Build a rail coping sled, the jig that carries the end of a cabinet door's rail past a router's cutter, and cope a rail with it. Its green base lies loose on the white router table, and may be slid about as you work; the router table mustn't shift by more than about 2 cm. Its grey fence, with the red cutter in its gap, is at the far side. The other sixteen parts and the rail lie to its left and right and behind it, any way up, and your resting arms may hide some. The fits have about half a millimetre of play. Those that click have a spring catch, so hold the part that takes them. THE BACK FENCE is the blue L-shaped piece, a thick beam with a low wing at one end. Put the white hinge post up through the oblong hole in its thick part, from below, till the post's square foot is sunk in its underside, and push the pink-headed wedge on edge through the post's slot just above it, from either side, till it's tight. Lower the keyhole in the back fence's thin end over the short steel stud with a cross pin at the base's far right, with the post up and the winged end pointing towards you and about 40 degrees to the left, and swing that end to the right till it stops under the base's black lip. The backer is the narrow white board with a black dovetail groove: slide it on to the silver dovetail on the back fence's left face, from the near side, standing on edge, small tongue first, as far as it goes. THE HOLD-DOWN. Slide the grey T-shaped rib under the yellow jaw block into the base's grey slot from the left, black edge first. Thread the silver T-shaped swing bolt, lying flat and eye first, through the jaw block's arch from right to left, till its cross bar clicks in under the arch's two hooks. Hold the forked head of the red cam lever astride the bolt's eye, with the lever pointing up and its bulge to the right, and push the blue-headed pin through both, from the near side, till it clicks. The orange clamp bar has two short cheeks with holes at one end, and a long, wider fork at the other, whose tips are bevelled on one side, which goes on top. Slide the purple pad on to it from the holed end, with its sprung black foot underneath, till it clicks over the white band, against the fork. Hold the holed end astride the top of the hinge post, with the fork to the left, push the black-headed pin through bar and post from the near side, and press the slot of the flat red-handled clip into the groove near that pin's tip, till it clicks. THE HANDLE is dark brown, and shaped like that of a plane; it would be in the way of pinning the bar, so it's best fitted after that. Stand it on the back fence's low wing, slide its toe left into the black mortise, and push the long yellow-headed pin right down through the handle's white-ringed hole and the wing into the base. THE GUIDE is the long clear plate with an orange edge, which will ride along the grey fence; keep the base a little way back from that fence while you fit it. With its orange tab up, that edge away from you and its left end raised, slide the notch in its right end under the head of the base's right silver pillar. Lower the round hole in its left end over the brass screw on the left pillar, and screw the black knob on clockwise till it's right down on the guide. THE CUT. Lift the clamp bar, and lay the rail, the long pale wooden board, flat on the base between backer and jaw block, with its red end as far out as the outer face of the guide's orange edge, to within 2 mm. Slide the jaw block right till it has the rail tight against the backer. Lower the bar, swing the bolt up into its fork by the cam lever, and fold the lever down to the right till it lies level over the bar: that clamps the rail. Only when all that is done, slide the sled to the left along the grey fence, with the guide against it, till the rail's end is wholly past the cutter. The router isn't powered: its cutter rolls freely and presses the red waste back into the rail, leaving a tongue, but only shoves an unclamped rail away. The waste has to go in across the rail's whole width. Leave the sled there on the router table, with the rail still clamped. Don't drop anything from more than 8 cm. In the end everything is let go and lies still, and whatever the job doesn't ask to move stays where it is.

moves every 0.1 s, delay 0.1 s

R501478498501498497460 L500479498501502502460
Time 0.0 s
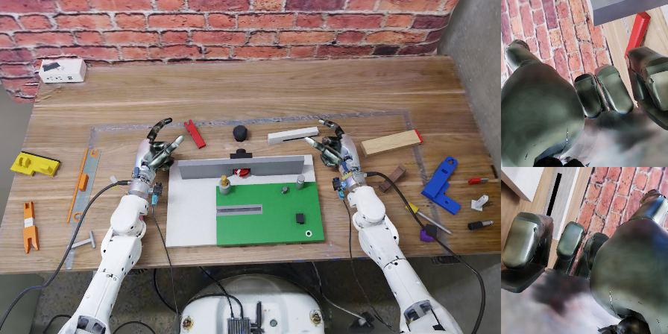C561 R548754419423471557456460420095e592722276 L451746414580472554461544581096e416722271

R501457496503497495460 L501459497502503505460
R503457494507494490478 L500460494505506510477
R502473490508491486493 L502476490507509513492
R504486488507490485500 L501490489506510515500
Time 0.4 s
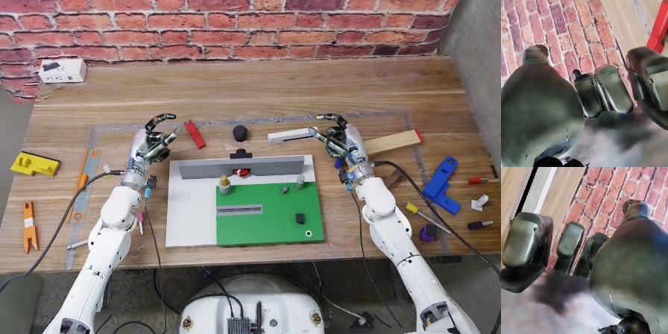C561 R548741417417477550458469415048e600719274 L452734413585478547462537585047e409719269

R504485488508490485500 L501489490507509515500
R504485489508490485500 L501487490507509515500
R504483490509490484500 L502487490507510515500
R504483490509490484500 L502487490507510515500
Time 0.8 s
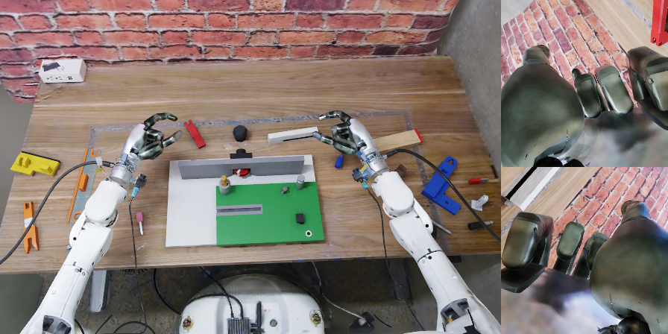C561 R550736412407491535466488407046e607713275 L453731408594495534468522592045e402713269

R504483490508490485500 L501487491507510515500
R504483490508490485500 L501487491507510515500
R504482491509490485500 L501487491507510515500
R504482491509491485500 L502487491507510515500
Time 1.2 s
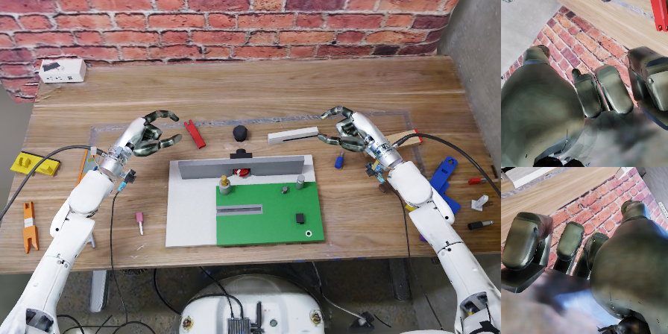C561 R551730407403508521480506402046e614706276 L454726404597513520479508597045e396707271

R505484491508491484500 L502487490507509515500
R504483489508490484500 L502486490507509515500
R504481490509490485500 L503486490507510515500
R504482490509490485500 L502486491507510515500
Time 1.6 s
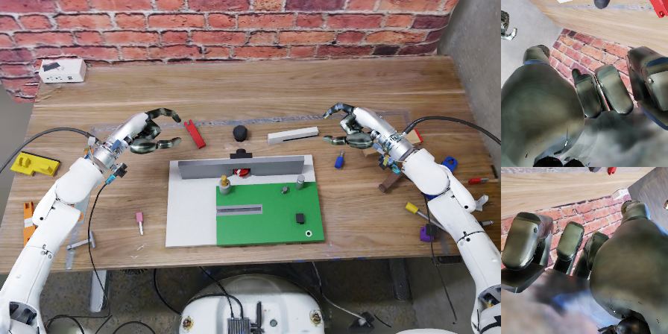C561 R553724403404528509496521402046e619699278 L455722399594533509492496600045e392700273

R504483491509490485500 L502486491507510515500
R505483491508490485500 L502486491507510515500
R505482491508491484500 L503486490507510515500
R505482491509491484500 L502486490508510515500
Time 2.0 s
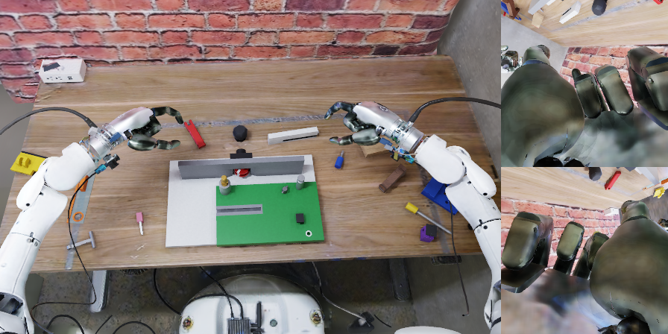C561 R554718398412547501516531406046e622692281 L456718395585552500508488599045e388694276

R503481490509490485500 L502486490508510515500
R503482490509490485500 L502486491507510515500
R503482490509490485500 L503485491507510515500
R503482490509490485500 L503485491507510514500
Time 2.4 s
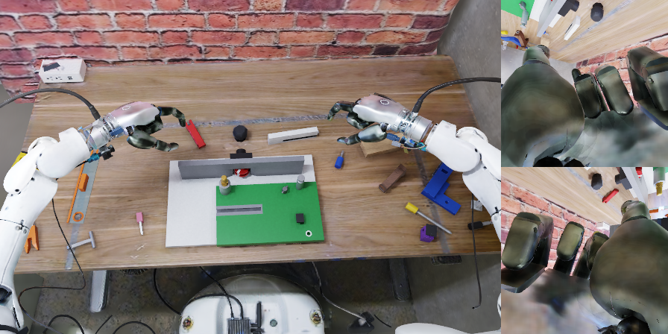C561 R556712394424565496536537414046e625685283 L457714391571570494525482595045e386688279

R503482490508490484500 L503485490507510514500
R503481490508490484500 L503486491507510515500
R503481490509490485500e500492507 L503485491508510515500
R503483490509490485500e499494507 L503485490508510515500
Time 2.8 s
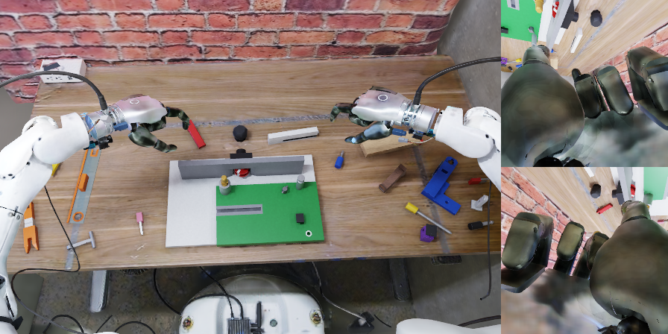C561 R558706390442581495556536426046e626679285 L458709387553584492542482589045e385683282

R502481490509490485500 L503485490507510515500
R500486495506494491500 L502490495504506509500
R500493499502498497500 L502494499502502502500
hold
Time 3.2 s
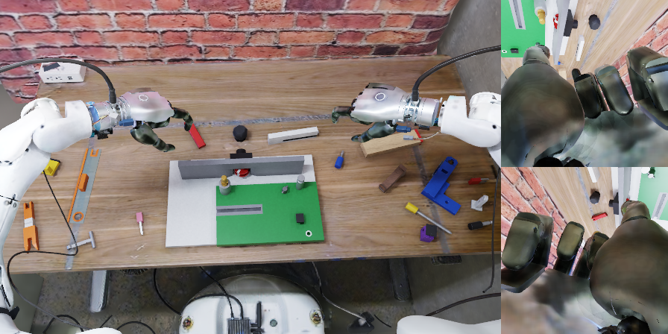C561 R558701387455589498569533436046e627676287 L459705384539592493554483583045e385679285

hold
hold
hold
R513508498500504498488
R526516496499508496488
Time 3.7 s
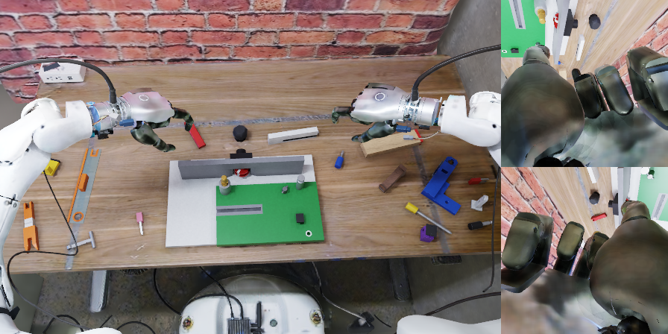C561 R559701386456590499569533435042e627676286 L459705384539592493554483582045e385679285

R532520494498510494500
R518512495498506496500e501509487
R518512495498506496500e498517488
R523513496499508497500
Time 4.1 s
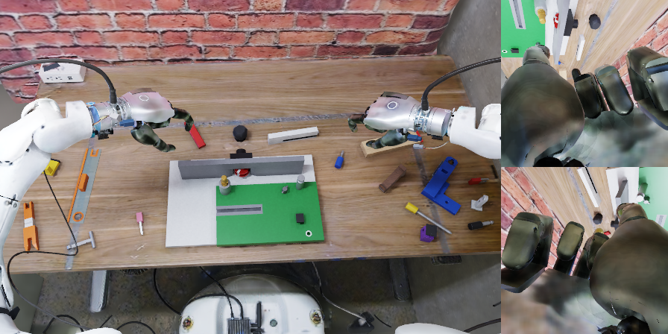C561 R569707385462593501563526427033e629675279 L459705384539592493554483582045e385679285

R531516495499510495500
R519510495499506497500e499514487
R518511495499506497500e496520489
R524513496500508496500
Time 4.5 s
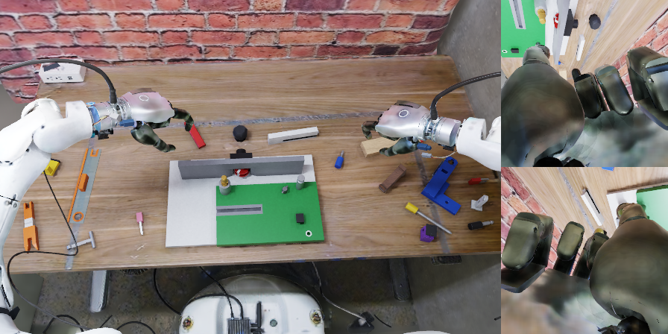C561 R579713384468595503556522420033e630679273 L459705384539592493554483582045e385679285

R531516495499510494500
R518510496499506497500
R517510496499506497500
R525514495499509495500e497514487
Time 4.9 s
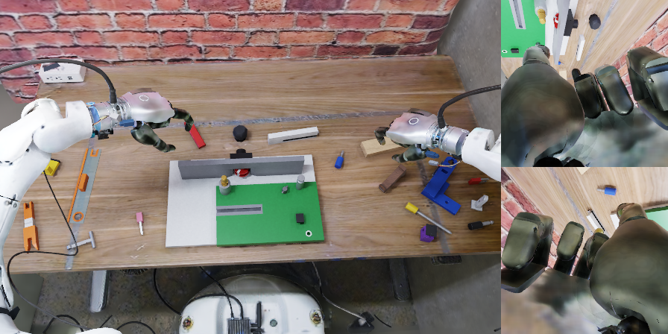C561 R588718383474597505549518415033e629683268 L459705384539592493554483582045e385679285

R531518494498511495500e496515485
R517510496499506498500
R518510497499506497500
R525514496499509495500
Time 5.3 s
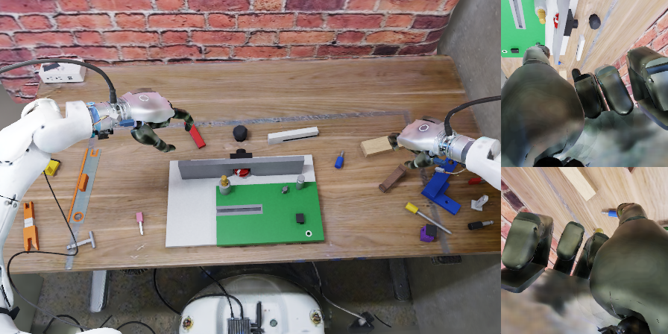C561 R598724381481598506540513409033e629687263 L459705384539592493554483582045e385679285

R530518494498510495500
R517511495499506497500
R519511496499506497500
R525514495499508496500
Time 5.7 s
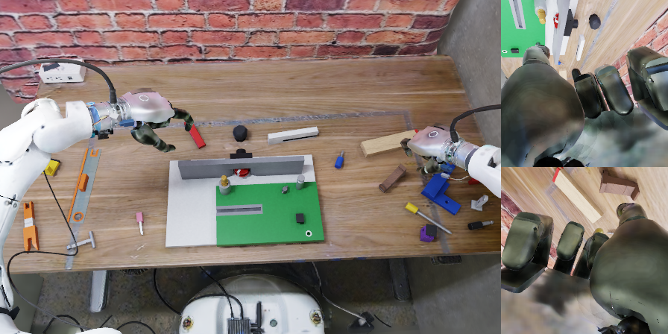C561 R608730380488599506530509405033e628690260 L459705384539592493554483582045e385679285

R531519494498510495500
R518511496499506497500
R517511496499506497500
R525514496499509495500
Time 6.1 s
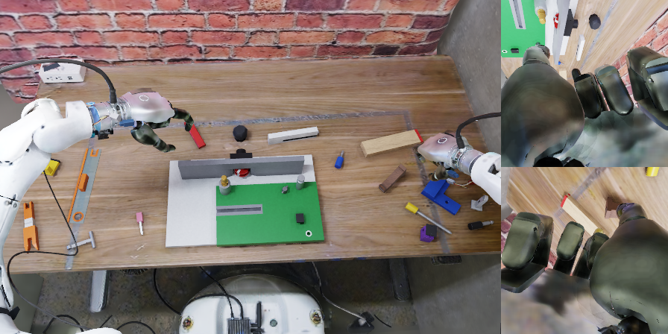C561 R618735379495600505521506402033e627692257 L459705384539592493554483582045e385679285

R530519494498511495500
R517511496499506497500
R517512495499506497500
R525516495498508495500
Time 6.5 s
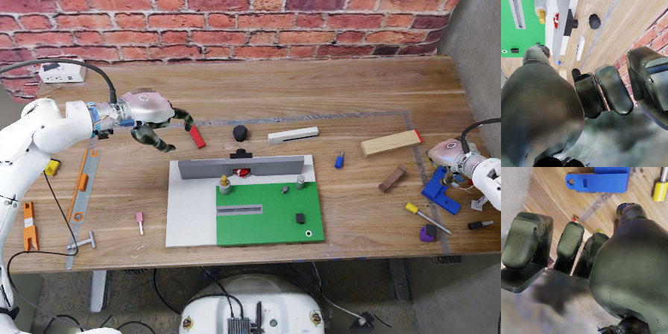C561 R627740378502600504509504401033e626693255 L459705384539592493554483582045e385679285

R530520494498510495500
R517513496499506497500
R517514495499506497500
R525516495498509496500
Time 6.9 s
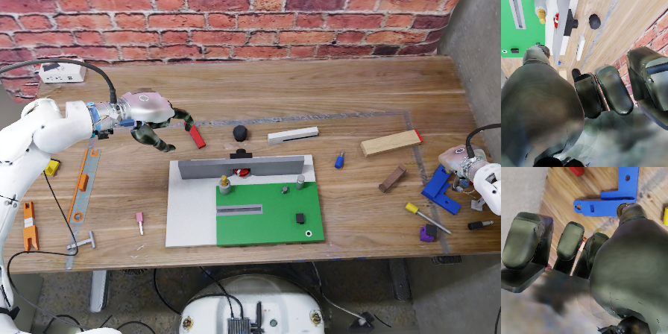C561 R637746376509600502499502400033e626695254 L459705384539592493554483582045e385679285

R530521493498510495500
R517513496499506497500
R516513497499506498500
R525516496498509496500
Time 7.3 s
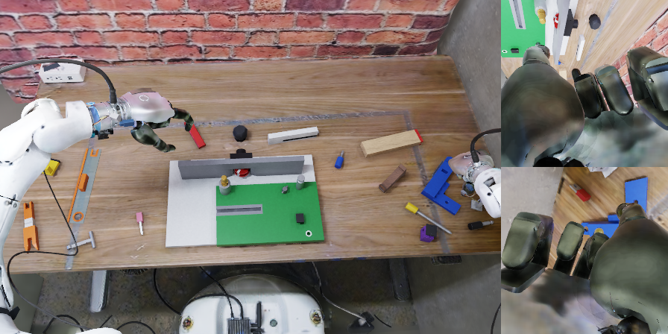C561 R647752375515599499488501401033e625696254 L459705384539592493554483582045e385679285

R528519495498510495500
R516513497499506497500
R512510498499504498500
R514509498499505498500
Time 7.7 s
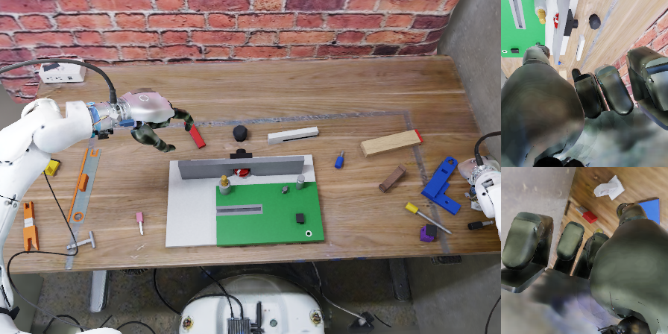C561 R656758374520598495478500403033e624698256 L459705384539592493554483582045e385679285

R515509498500505498500
R511508498500504498500
R508507499499503498500
R506505500
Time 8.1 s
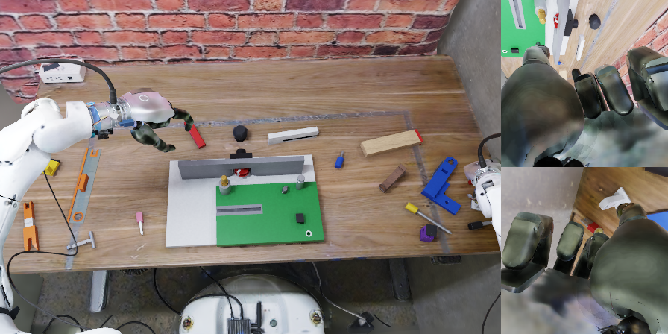C561 R661761373523597493472500404033e623699257 L459705384539592493554483582045e385679285

R507504499500502499500
R507503499500503499500
R506503500
R506504500500502499500
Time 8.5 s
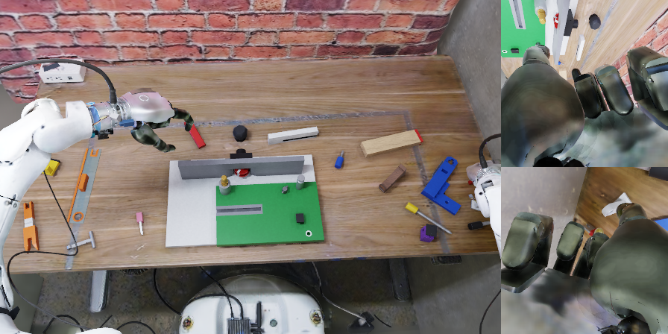C561 R664762373524597492469500405033e623699258 L459705384539592493554483582045e385679285

R504503500
hold
hold
hold
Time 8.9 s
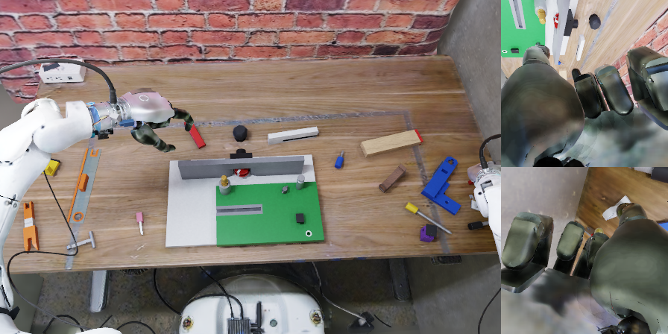C561 R665763372525597491467500405033e623699259 L459705384539592493554483582045e385679285

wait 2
R503510499
R505518499
R505521497
R504516498
R503512498
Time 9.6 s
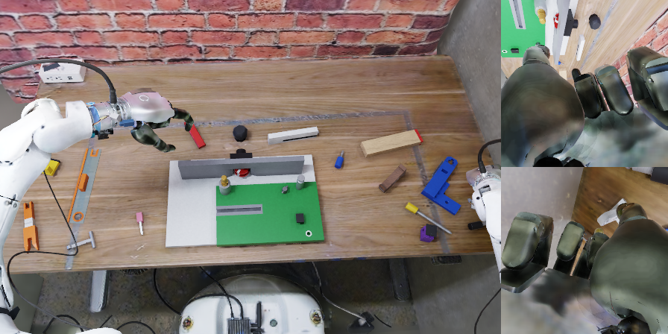C561 R667769372525597492468500405033e622701259 L459705384539592493554483582045e385679285

R502510499
R502509499
R502507499
R502507499
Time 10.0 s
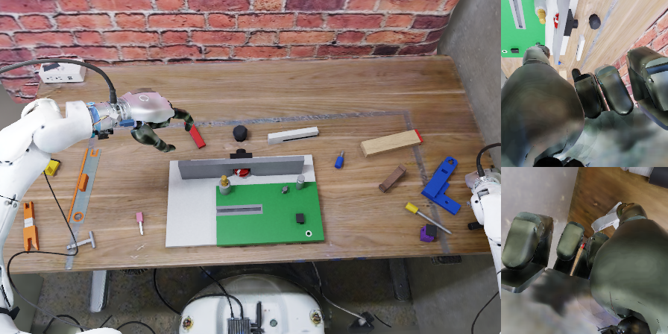C561 R668773372525597492467500405033e621702260 L459705384539592493554483582045e385679285

R502507499
R501507499
R501504499500500500468
R500501500500500500468
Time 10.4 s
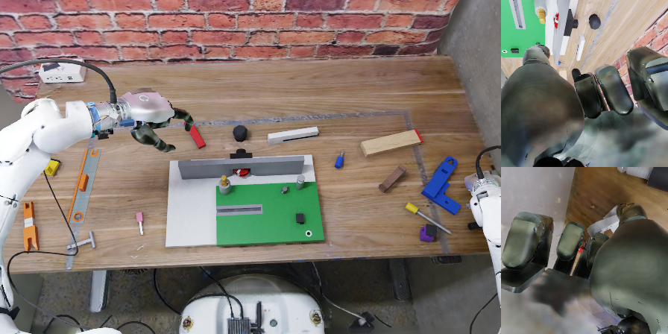C561 R668775372525597492467500405024e621702260 L459705384539592493554483582045e385679285

R500500500500500500489
R500500500500500500489
R500500500500500500489
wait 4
R500492500
R500485500
R501480500
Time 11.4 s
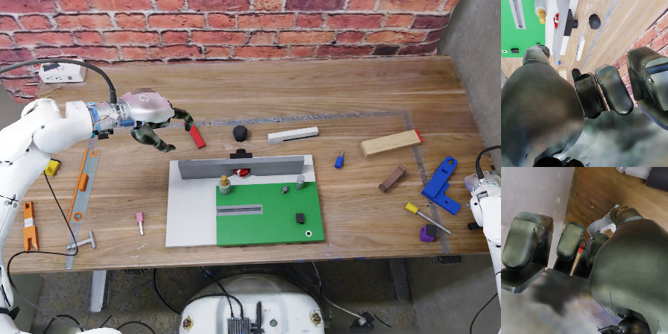C561 R668774372524597491467500406015e621702260 L459705384539592493554483582045e385679285

R501479500
R501480500
R501479500
R487482499500495499490
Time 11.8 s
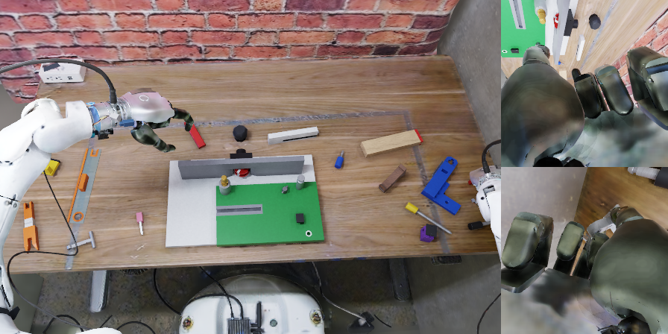C561 R668767372524597492467500406015e623699258 L459705384539592493554483582045e385679285

R473484499500490499490
R465487498500488500490
R480491498500493500490
R479491498500493499490
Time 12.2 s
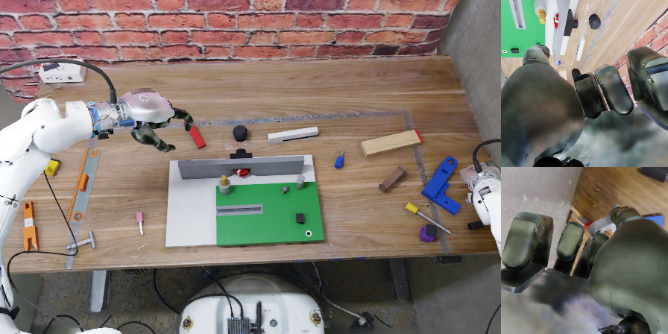C561 R659761371525597495478501402015e624698254 L459705384539592493554483582045e385679285

R472490498500491499490
R464488498500489500490
R479492498499493500490
R479494498499493499490
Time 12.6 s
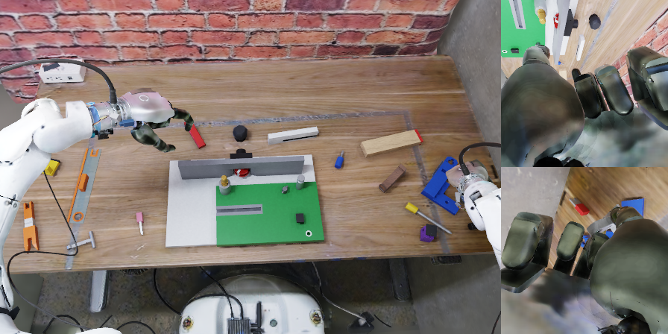C561 R648757370526597498490501401015e625696249 L459705384539592493554483582045e385679285

R471493498500490499490
R463492498500488500490
R478495498500493500490
R478496499500493500490
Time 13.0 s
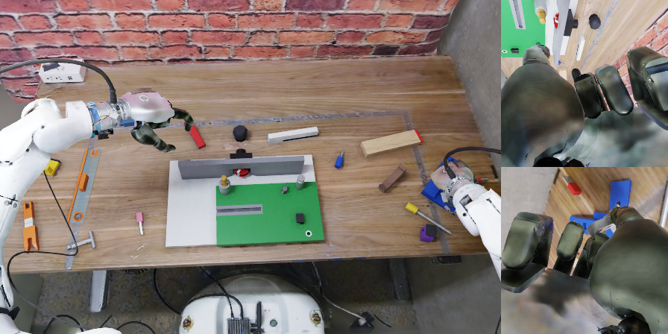C561 R637755369526596501502500400015e625695247 L459705384539592493554483582045e385679285

R470495498500490500490e504492495
R462494498500487500490e504491494
R478496498500492499490
R477497499500493499490
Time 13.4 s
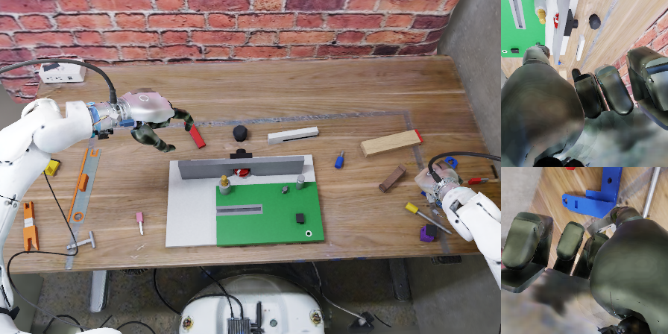C561 R626753369526596504515501401015e626693245 L459705384539592493554483582045e385679285

R470496499500490499490
R461496498499487500490
R477499498499492500490
R477498499500493500490
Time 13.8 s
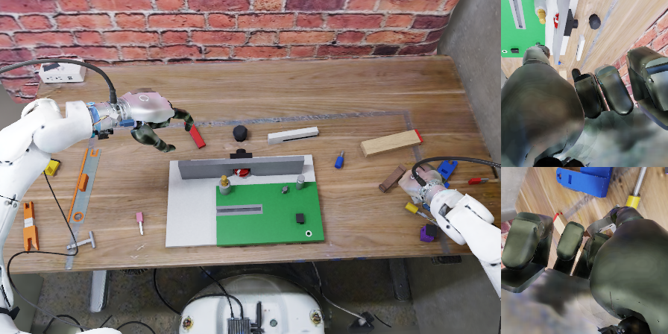C561 R615752368525596508527500404015e627692245 L459705384539592493554483582045e385679285

R469499498500490499490
R460498497500487499490
R476500497499492500490
R476500498499492500490
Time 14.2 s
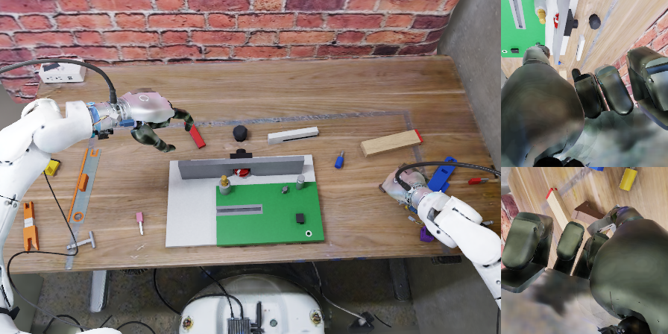C561 R603751367525596511539500408015e627691245 L459705384539592493554483582045e385679285

R470499498500490499490
R461498498500488500490
R476500499500492500490
R476500499500492500490
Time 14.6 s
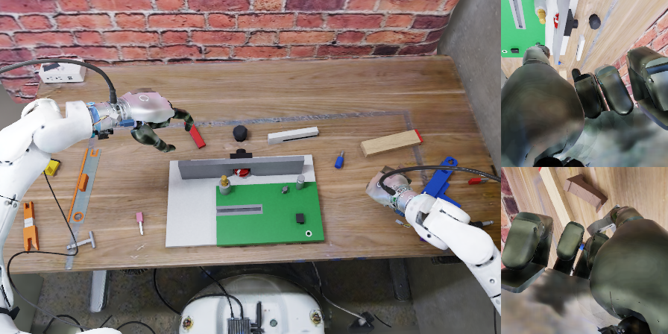C561 R592751366523596514550500414015e628690247 L459705384539592493554483582045e385679285

R469500498500490499490
R461500498500487500490
R475500499500492500490
R477500499499493499490
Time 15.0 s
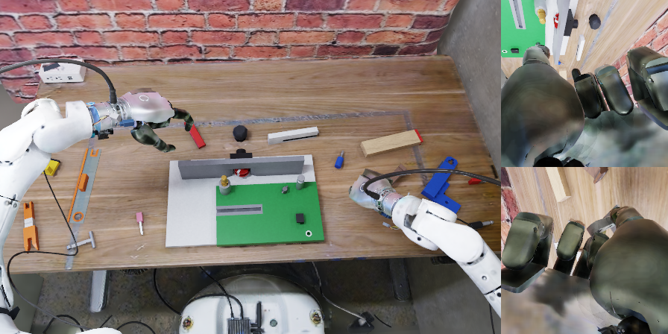C561 R581751365521596517561500421015e629688250 L459705384539592493554483582045e385679285

R469501498500490499490
R462501498500487500490
R476502498499492500490
R477501499500493500490e497507511
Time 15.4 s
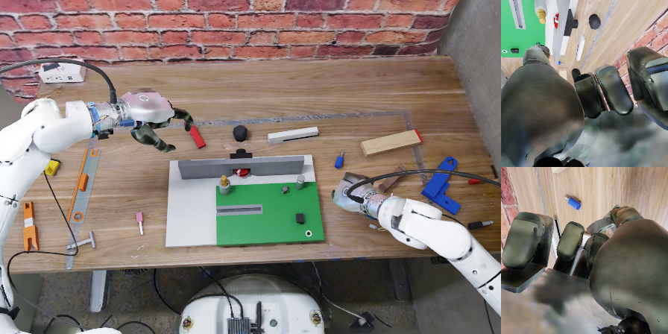C561 R570752365519596519571500429015e629687255 L459705384539592493554483582045e385679285

R469502498500490500490e496510513
R460503497500488500490
R475501499500492500490
R475502498500492500490
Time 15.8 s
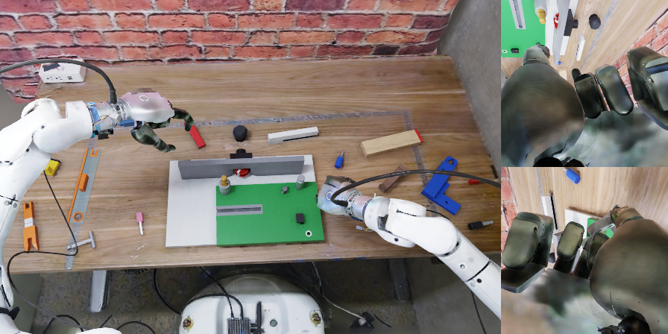C561 R558752364517596521579500438015e628690261 L459705384539592493554483582045e385679285

R470503499500490499490
R462504498500488500490
R475502498500492500490e493511513
R476504498499492500490
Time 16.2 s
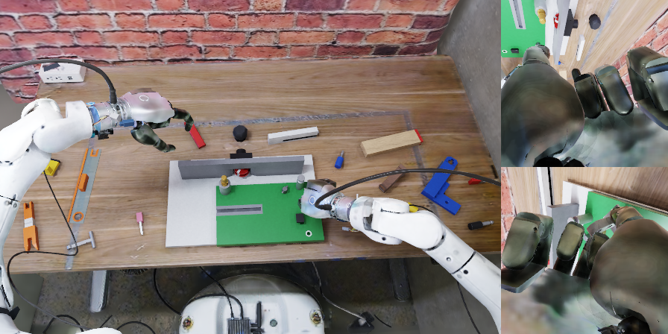C561 R547754363515596524586499449015e625693267 L459705384539592493554483582045e385679285

R470505499500490500490
R463506499500489500490
R477504498500493500490
R478505499500493500490
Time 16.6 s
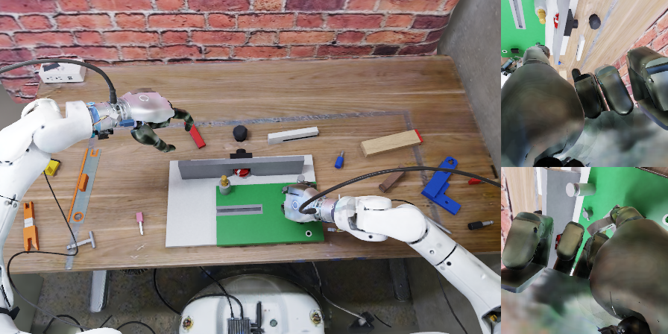C561 R536755362512596525592499460015e621698273 L459705384539592493554483582045e385679285

R471509499500490499490
R465510498499489500490
R477506498499493500490
R483505499500495500490
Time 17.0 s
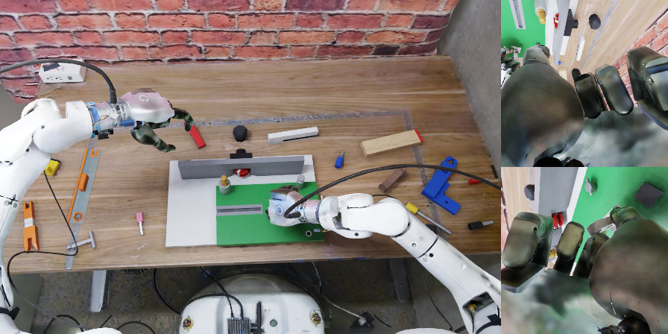C561 R525758361509596526596499471015e616702279 L459705384539592493554483582045e385679285

R484506499500494500490
R483506498499494500490
R487505500500496500490
R489504500500497500490
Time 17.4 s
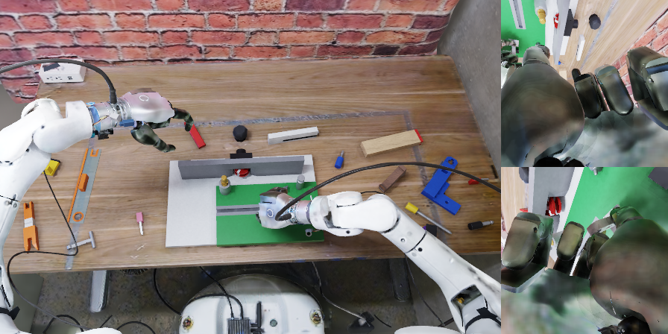C561 R519761361507596527598499478015e613705283 L459705384539592493554483582045e385679285

R491504498500497500490
R493503499500497500490
R493503499
R493502500500498500490
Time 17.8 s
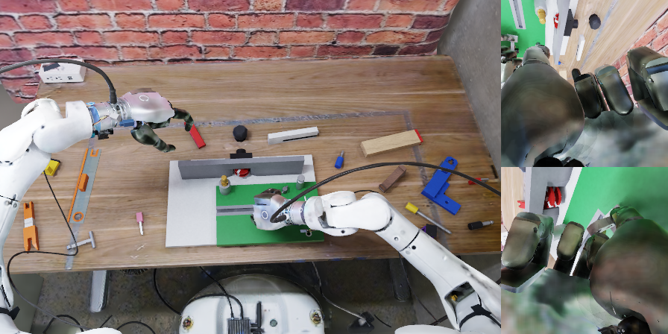C561 R515762361506596527598499482015e611706284 L459705384539592493554483582045e385679285

R493503499500497499490
R496502499
hold
hold
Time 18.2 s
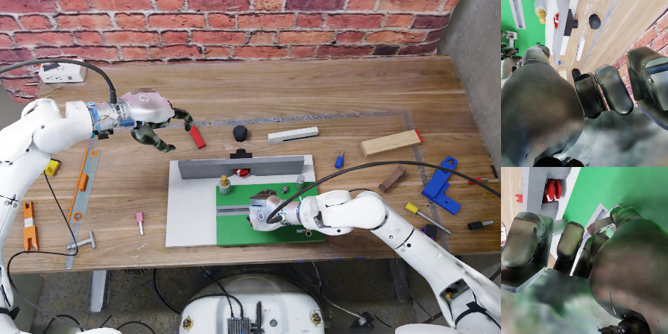C561 R513762360506596527599499485015e609707286 L459705384539592493554483582045e385679285

hold
R502503500
R502506501
R501506500
R501507498
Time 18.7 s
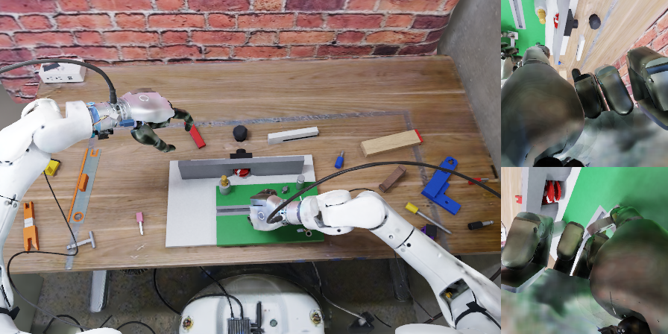C561 R514764361506596528599498485015e609707286 L459705384539592493554483582045e385679285

R500508499500501500490
R501507499
R500506498
R500506499
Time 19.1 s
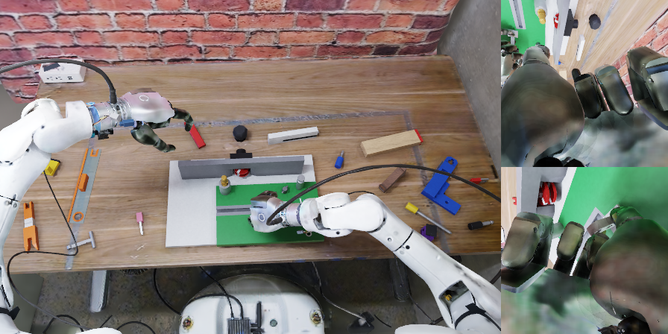C561 R514766361507596528599498484015e609707285 L459705384539592493554483582045e385679285

R500506499
R499505499
R499504499
R499504498
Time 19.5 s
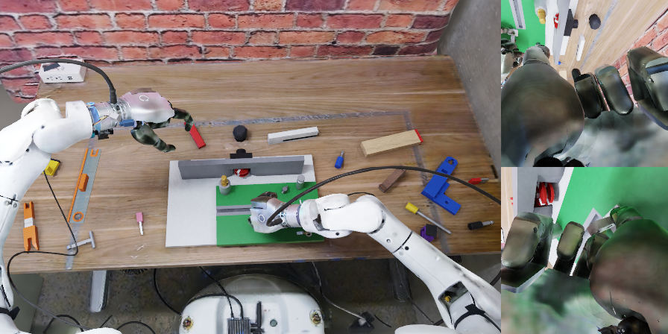C561 R514767361507596528599498484015e609708284 L459705384539592493554483582045e385679285

R500500500
hold
hold
hold
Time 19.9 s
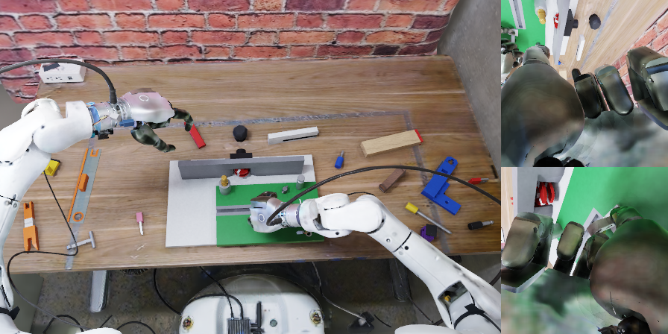C561 R514767361506596528599498484015e609708285 L459705384539592493554483582045e385679285

R500501500500500500519
R500500500501500500519
R500500500500500500512
hold
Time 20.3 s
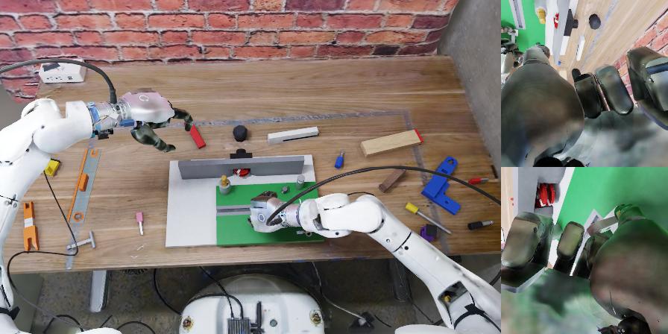C561 R514767361507596528599498484027e609708285 L459705384539592493554483582045e385679285

hold
hold
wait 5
R499493498
R499486496
